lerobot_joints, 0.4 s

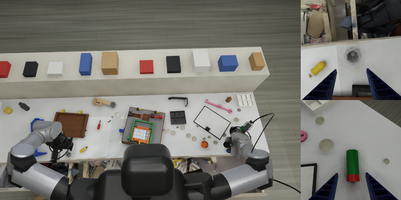R joints -39 -83 84 -80 -12 28 35, 354 -634 36, 50 -48 -72, -70 -72 0, 49. L joints -68 85 -99 -82 -72 -58 87, 271 467 70, -25 1 -97, 6 100 0, 55. Camera -1 -26 1341, 42 -2 -91, -4 -100 1
{"right_j1.pos": -38.9, "right_j2.pos": -83.1, "right_j3.pos": 83.8, "right_j4.pos": -79.6, "right_j5.pos": -12.0, "right_j6.pos": 28.0, "right_j7.pos": 34.9, "right_grip.pos": 48, "left_j1.pos": -67.9, "left_j2.pos": 85.0, "left_j3.pos": -98.8, "left_j4.pos": -81.8, "left_j5.pos": -72.2, "left_j6.pos": -58.2, "left_j7.pos": 86.6, "left_grip.pos": 54}

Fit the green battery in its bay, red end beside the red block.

{"right_j1.pos": -39.1, "right_j2.pos": -80.9, "right_j3.pos": 84.1, "right_j4.pos": -75.1, "right_j5.pos": -12.0, "right_j6.pos": 25.4, "right_j7.pos": 34.2, "right_grip.pos": 47, "left_j1.pos": -67.9, "left_j2.pos": 85.0, "left_j3.pos": -98.8, "left_j4.pos": -81.8, "left_j5.pos": -72.2, "left_j6.pos": -58.2, "left_j7.pos": 86.6, "left_grip.pos": 54}
